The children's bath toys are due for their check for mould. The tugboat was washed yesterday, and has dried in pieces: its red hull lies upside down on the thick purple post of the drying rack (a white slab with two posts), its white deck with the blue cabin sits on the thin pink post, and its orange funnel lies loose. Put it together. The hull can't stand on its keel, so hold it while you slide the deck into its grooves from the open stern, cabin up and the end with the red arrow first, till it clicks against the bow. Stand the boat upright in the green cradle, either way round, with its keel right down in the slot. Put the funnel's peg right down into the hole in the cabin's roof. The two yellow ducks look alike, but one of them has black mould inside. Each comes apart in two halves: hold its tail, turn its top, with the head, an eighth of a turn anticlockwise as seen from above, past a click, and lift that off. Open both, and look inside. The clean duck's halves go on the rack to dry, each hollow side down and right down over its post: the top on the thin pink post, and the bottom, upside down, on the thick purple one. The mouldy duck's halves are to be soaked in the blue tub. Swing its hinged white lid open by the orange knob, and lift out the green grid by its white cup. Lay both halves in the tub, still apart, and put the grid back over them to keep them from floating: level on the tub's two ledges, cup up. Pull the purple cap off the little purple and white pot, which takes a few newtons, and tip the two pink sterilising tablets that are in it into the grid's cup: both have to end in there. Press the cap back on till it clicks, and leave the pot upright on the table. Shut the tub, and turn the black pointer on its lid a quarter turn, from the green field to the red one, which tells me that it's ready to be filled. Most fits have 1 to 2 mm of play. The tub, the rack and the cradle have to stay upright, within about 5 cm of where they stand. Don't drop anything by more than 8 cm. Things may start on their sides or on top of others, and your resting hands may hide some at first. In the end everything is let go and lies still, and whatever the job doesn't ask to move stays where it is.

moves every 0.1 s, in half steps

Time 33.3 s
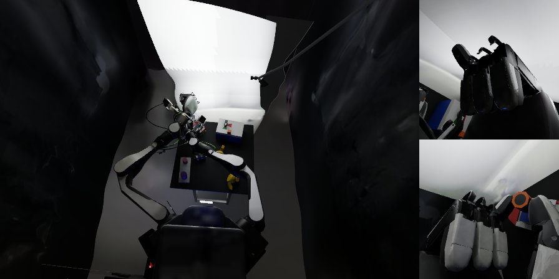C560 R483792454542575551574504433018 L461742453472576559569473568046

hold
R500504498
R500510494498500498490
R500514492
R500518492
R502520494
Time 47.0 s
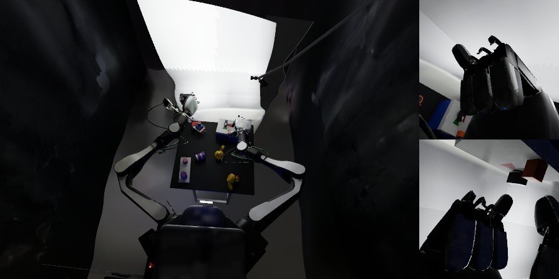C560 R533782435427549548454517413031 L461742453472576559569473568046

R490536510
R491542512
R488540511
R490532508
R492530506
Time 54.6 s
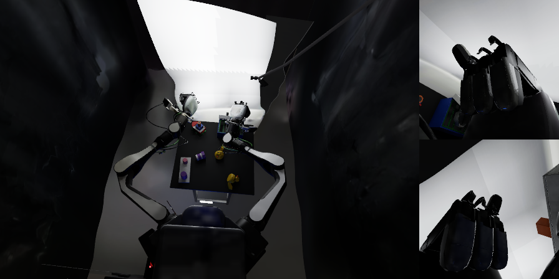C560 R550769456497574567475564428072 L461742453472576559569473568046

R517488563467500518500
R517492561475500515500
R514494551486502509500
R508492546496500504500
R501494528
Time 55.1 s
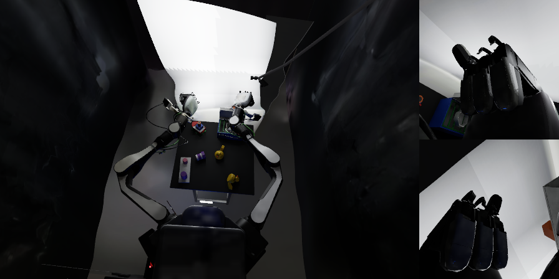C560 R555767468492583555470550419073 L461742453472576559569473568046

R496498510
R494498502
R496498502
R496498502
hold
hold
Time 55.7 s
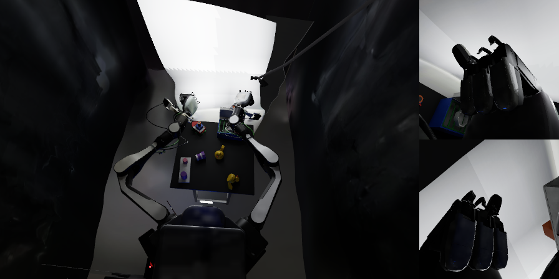C560 R555768469492584554470550419073 L461742453472576559569473568046

R493492482500500502492
R490484464500500502492
R484470425498504510489
R481460393499510520491
R481462387498522542504
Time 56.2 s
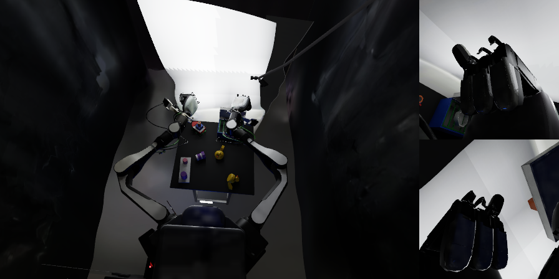C560 R547762453484583554462546419065 L461742453472576559569473568046

R479472397497532558505
R476494423495536566510
R471512443493536568510
R477566477493530556512
R484612505494524542510
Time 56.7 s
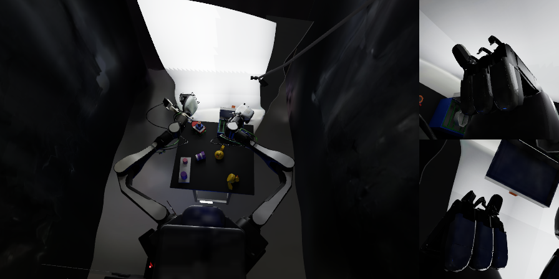C560 R540764440458568560427514433069 L461742453472576559569473568046

R497632520491516522508
R503626526492508510506
R497590524496504506505
R495566516498502502500
R494532508
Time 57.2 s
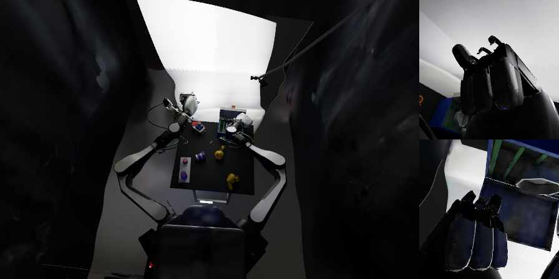C560 R540790446454564562420500440073 L461742453472576559569473568046

R496512502
hold
hold
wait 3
R494516508
R489530515
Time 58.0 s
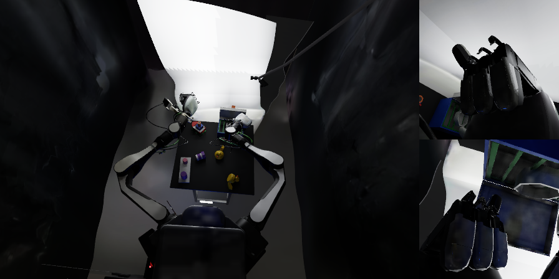C560 R540792447455564562420501441073 L461742453472576559569473568046

R483536517
R479532515
R479528513
R483526513
R488516507498498500460
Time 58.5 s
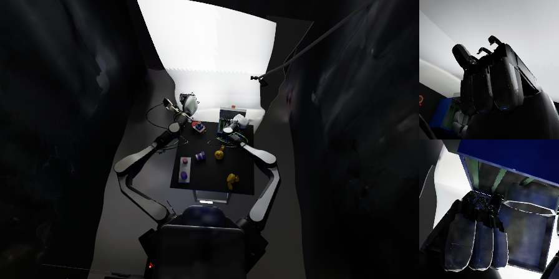C560 R537798450455565561420501440070 L461742453472576559569473568047

R492508502498498500460
R494502500500498502460
R498500500500500500460
R498500500500500500460
R498500500500500500460
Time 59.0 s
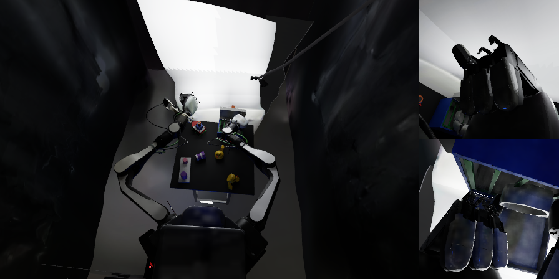C560 R536799451455565561420501440059 L461742453472576559569473568047

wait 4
R500480500
R500460502502500502490
R501450480500496504490
R502450458498490504490
R510458415494476504490
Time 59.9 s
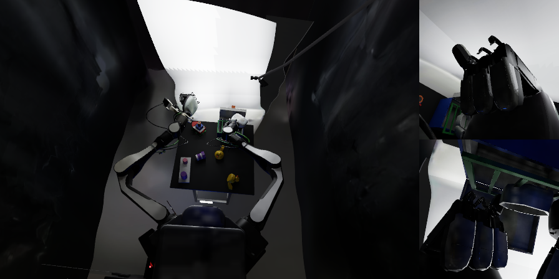C560 R533792444449565556425498433059 L461742453472576559569473568047

R523464387492466504490
R540474376492448502490
R550482381494434502490
R555488401498434504490
R558492415498440504490
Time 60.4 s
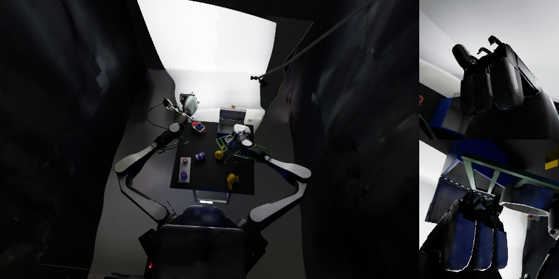C560 R534788417427566517471492405059 L461742453472576559569473568047

R553496429498446502490
R547500440500448504490
R542524452504444504490
R538544462502436500490
R539542476508458494490
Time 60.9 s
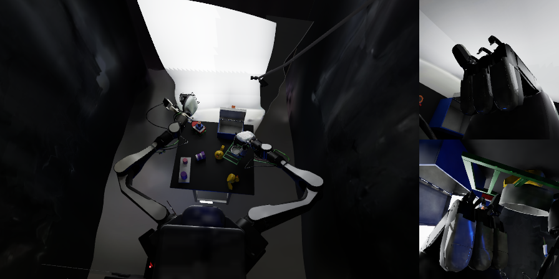C560 R541793405428566481519493402059 L461742453472576559569473568047

R518558505508474508490
R499582520509474518490
R495592520507478516490
R494578510498494508490
R486538497498496504490
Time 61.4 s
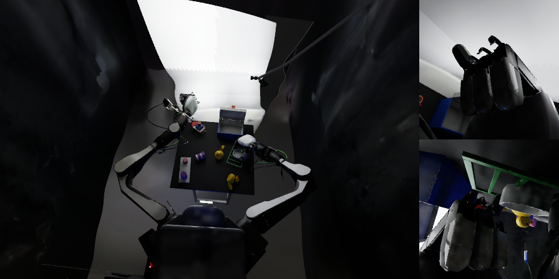C560 R545809407430566472537499407059 L461742453472576559569473568047

R488512497
R494500500
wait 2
R504498502
R504500500
R506502500500502502490
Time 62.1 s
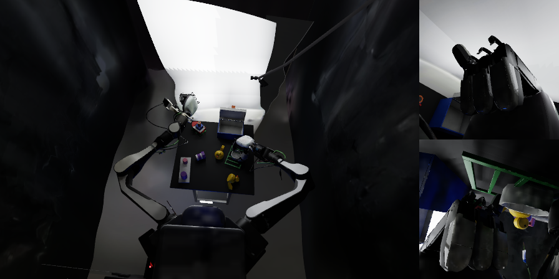C560 R544811407430565471538499407059 L461742453472576559569473568047

R504516500
R504530498
R502522498
R494510496
R494502498
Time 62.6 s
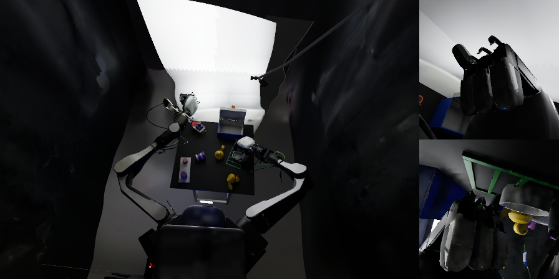C560 R545814407429564472537500407059 L461742453472576559569473568047

hold
hold
R498502498500500500523
R498502498500500500523
R498500498500500500518
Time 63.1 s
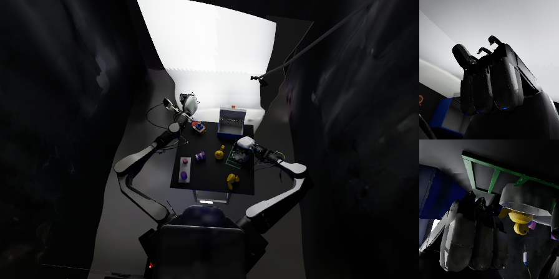C560 R545814407429564472536500407065 L461742453472576559569473568047

R500502500500500500510
R500500500500500500507
R500500500500500500506
R500500500500500500505
R502500500
R502470500 L517514483498512504500
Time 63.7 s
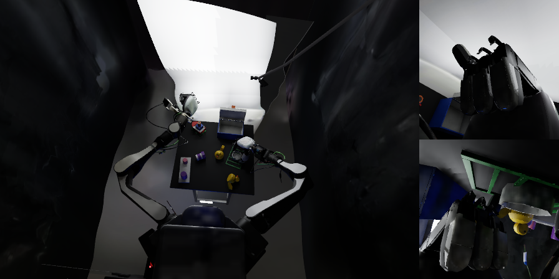C560 R544814407429564471536499407070 L461742453472576559569473567047

R500440500 L532526464496526510500
R490428510508490498496 L555542437493542514500
R489432519512484493500 L564550423491550516500
R475446525515470485483 L572554412491554516500
R459454532517460483484 L574556408489556517500
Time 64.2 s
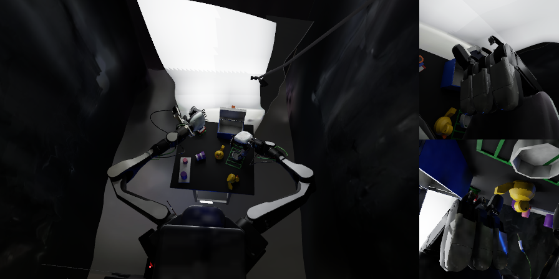C560 R540800408436568464550501413063 L477752437487577563592486536047

R442468541523446479477 L576556406489556517500
R424480544527436477484 L578558408489556515500
R416500538523438479491 L582558408489558513496
R415514532517444481500 L586558406488558511500
R433518521511458487500 L586560408486558509500
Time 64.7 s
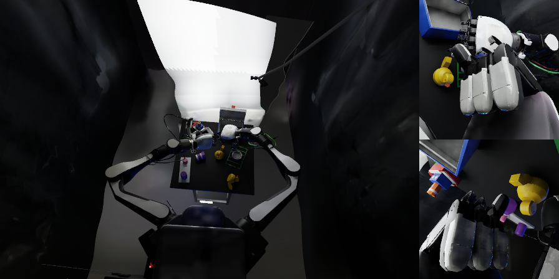C560 R529798416467584456581501442044 L494764417505581559600498494047

R447514515508470492500 L586562410486558507500
R466508508504484496500 L582578424488554505500
R484502505502494498500 L573594440488546505500
R494498502 L553606471490528504500
R500498502 L536604498492514502500
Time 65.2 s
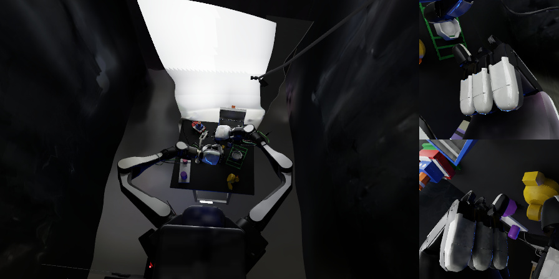C560 R521800418477586455589499454044 L512785401524585546589500454047

R502498504 L518584509494502502500
L512564509
L508534504
L506514500
L504504500
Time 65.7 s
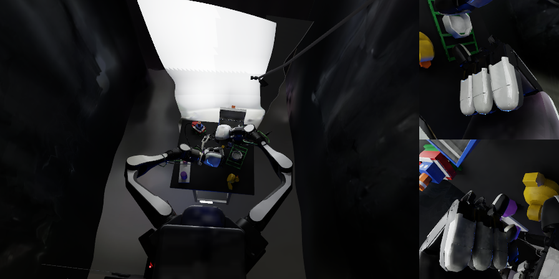C560 R522800418477586455588499453044 L514795402523587545589500454047

hold
hold
hold
hold
R500520498 L500518504
R500540496 L502534508
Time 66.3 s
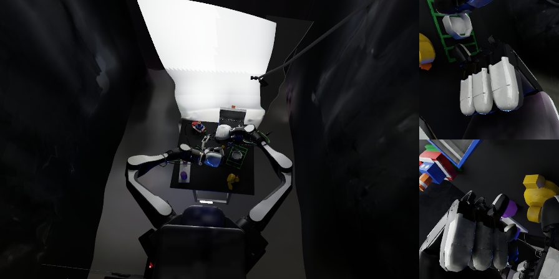C560 R522801419477587456588500453044 L514796403523586545589500454047

R502548494 L502544508
R500544494 L506540506
R496536496 L506534506
R496534496 L506530506
R496522496498500500460 L504520502498500500460
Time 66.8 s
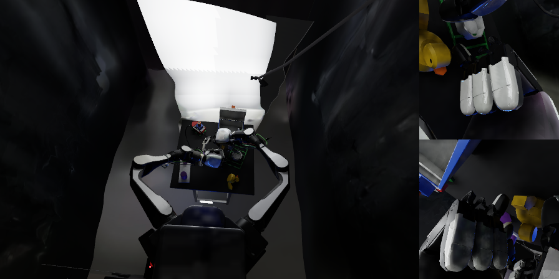C560 R522810419477587456588500453037 L515805405523586545589500454040

R498512496498500500460 L504510500498500500460
R498504498498500500474 L504502498500502498470
R498504498498500500489 L500500500500500500484
R498504498500500500489 L500500500500500500484
R498502498500500500489 L500500500500500500484
